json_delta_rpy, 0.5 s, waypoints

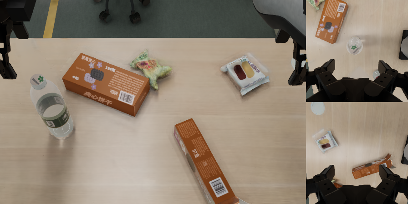R 339 -237 318, 0 -2 -100, -99 -12 0, 85. L 328 247 314, -3 -3 -100, -100 -1 3, 85. Camera -45 -18 817, 50 3 -87, 5 -100 0

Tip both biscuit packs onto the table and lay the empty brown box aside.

{"right": {"position": {"x": 4.6, "y": 41.4, "z": -78.6}, "rotation": {"roll": 0.6, "pitch": 8.7, "yaw": 35.9}}}
